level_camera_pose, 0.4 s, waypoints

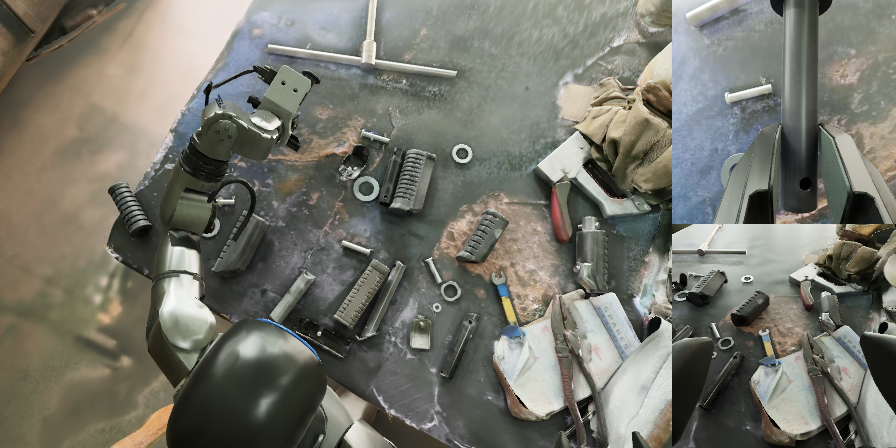R 301 631 -103, 3 29 96, 100 4 -4, 82. L -80 791 375, 18 78 59, 86 17 -49, 20. Camera 857, 0 97 23, 100 0 0
R575658224503529596600504496082 L480698344518578559586517451020

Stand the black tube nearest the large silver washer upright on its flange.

L480690340527576559538548421000
